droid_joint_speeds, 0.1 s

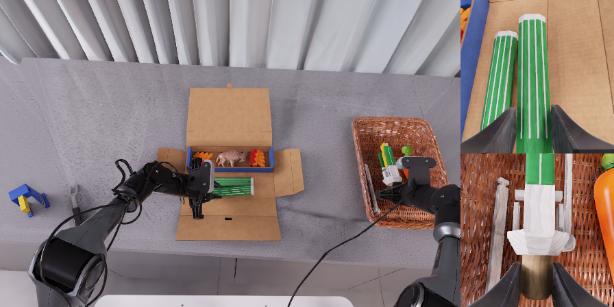R joints -33 89 -63 21 46 -47, 333 -444 71, 50 1 -87, 2 -100 0, 22. L joints -21 104 -67 -55 46 102, 336 29 38, 16 -66 -73, -99 -6 -16, 25. Camera -3 -10 854, 49 0 -87, 1 -100 0

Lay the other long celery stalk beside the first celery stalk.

[0.01, 0.06, 0.10, 0.02, -0.15, -0.05, 1.00, -0.01, 0.05, 0.04, -0.07, -0.05, 0.09, 1.00]
